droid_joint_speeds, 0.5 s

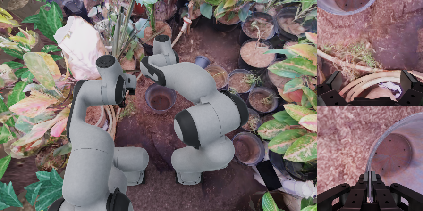R joints 4 6 14 -126 4 122 61, 464 -9 186, -20 3 -98, -98 -1 20, 3. L joints 1 -41 1 -155 0 112 46, 318 187 298, -4 0 -100, -100 0 4, 85. Camera 1 -4 1124, 31 1 -95, -1 -100 -1

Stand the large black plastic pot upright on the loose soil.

[0.01, 0.05, 0.00, 0.00, -0.02, 0.05, 0.02, 1.00, 0.00, 0.00, 0.00, 0.00, 0.00, 0.00, 0.00, 0.00]
